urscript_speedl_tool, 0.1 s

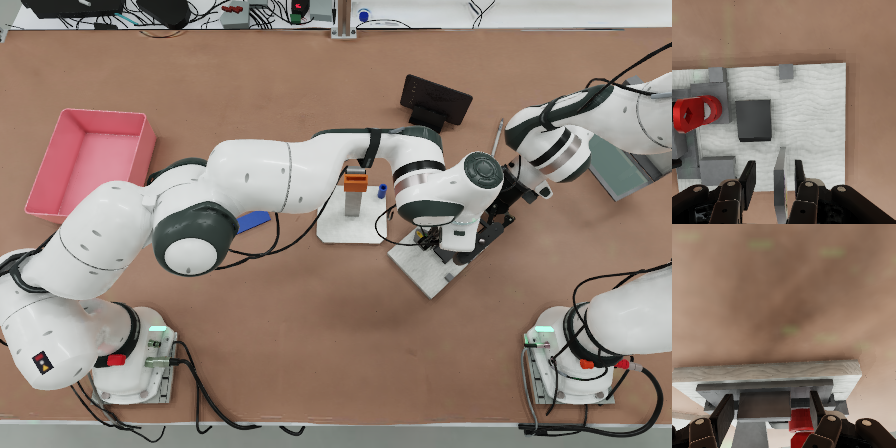R 349 1002 378, -56 70 -44, 62 0 -78, 68. L 241 933 313, 0 100 -1, -78 -1 -63, 36. Camera 1036, 0 93 36, 100 0 0

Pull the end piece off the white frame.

speedl(in_tool([0.000, 0.000, 0.000, 0.00, 0.00, 0.00]), a=5) # right
rq_move(62) # right
speedl(in_tool([0.000, 0.000, 0.000, 0.00, 0.00, 0.00]), a=5) # left
rq_move(152) # left
